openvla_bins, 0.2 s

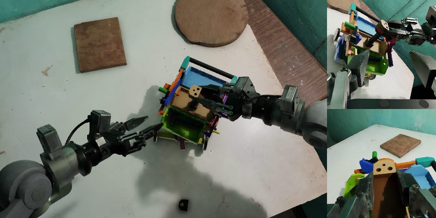R 90 -40 770, -83 -23 50, 43 -84 32, 33. L -27 30 699, 77 -39 51, 62 23 -75, 59. Camera 922, 0 -33 -94

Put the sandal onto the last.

129 128 129 128 128 128 139 128 128 128 128 128 128 172
